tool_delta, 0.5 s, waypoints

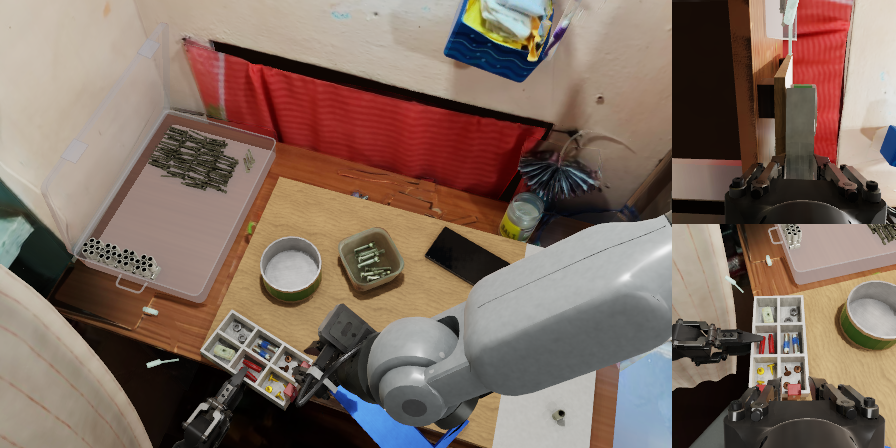R -49 789 234, -43 86 27, 53 0 85, 32. L -141 848 228, 53 1 85, 0 -100 1, 30. Camera 896, 0 86 51, 100 0 0

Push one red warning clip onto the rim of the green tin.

R483498524500500500499 L500500500500500500470
